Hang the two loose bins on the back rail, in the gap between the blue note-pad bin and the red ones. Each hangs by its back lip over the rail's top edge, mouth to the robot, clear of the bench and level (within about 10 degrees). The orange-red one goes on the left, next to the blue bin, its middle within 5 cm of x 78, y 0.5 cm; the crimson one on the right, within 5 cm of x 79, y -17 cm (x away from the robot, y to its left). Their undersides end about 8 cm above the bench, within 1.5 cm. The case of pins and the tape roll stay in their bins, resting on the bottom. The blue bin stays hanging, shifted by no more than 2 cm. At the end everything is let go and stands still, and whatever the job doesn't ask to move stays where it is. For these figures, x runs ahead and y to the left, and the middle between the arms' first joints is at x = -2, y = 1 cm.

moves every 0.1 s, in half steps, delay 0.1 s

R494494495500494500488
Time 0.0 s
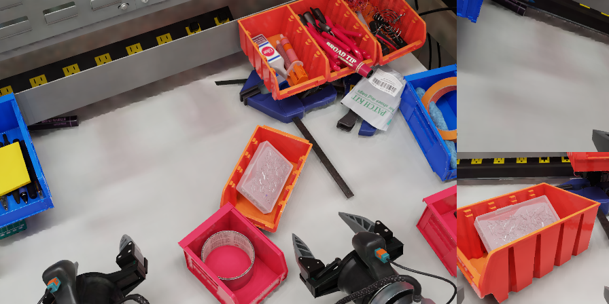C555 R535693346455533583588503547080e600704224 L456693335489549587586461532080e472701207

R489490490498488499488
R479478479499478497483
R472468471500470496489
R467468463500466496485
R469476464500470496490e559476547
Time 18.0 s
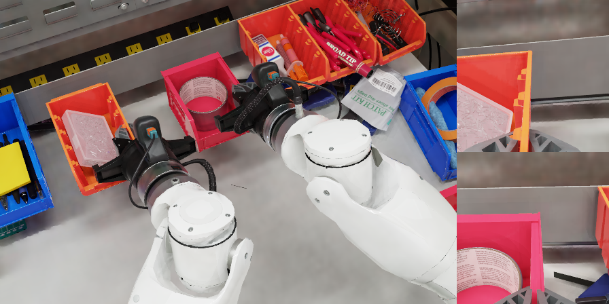C555 R502673402458542580589502545002e592667296 L460674382455534583589510544003e473670247

R486480538493502496498 L482482527
R489486530495500497498 L484486523
R489494535493500496498 L486492529
R491494527 L488490521
R495498520e492472507 L491492513
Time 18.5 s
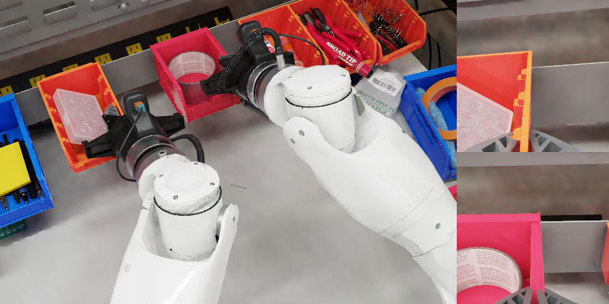C555 R498668411459547578589503545002e582657301 L456672389455534582589510545003e475663252

R496508518e495476506 L493498514
R499510515 L495504511
R503514513 L496508507
R498518504 L500512504
R499518502 L500512500
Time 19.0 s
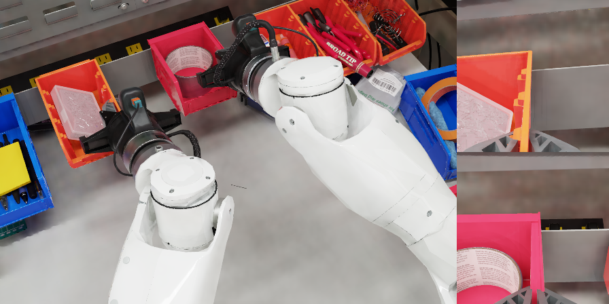C555 R497670414460548578589503545002e580655302 L455674391454534582589510545003e476661253

R502520501504500502498 L501512498
R503522499505500503498 L501514498
R504524497505500503498 L498514499
R504520500509500504498 L498516499
R504520500511500505498 L498518499
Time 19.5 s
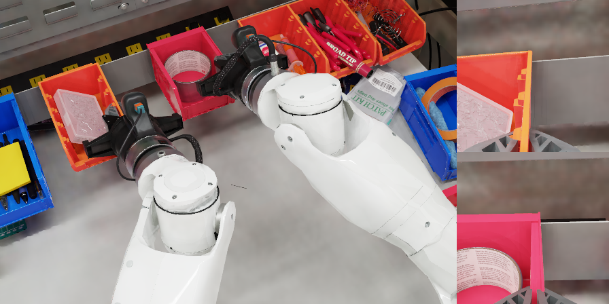C555 R497673414458543580589503545002e582657301 L456676391455533583589510545003e476662252

R505518498508500502498 L498514499
R505512498 L498508499
R504504500
R505502503
R505504503
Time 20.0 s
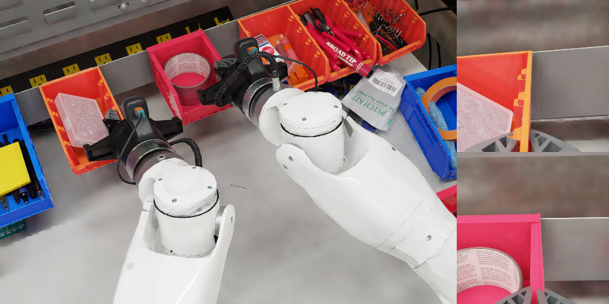C555 R497675413457538582589502545002e584661300 L455678391455533583589510545003e476662252

R505504503
R505502503
R504502502
hold
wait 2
R500502500498500499534 L498500499500500500535
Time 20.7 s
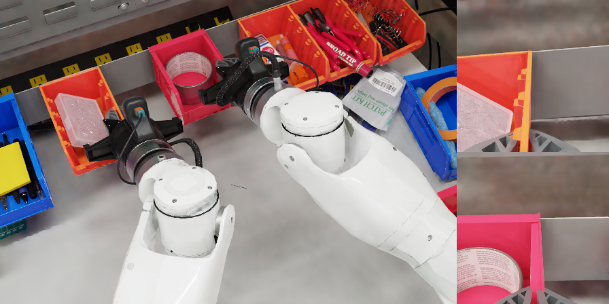C555 R497676413458538582589502545002e585661300 L455679391455533583589510545003e476662252

R500502500498500499534 L498500499500500500535
R498500499499500502524 L500500500500500500525
R498500499499500502506 L500502500500500500506
hold
hold
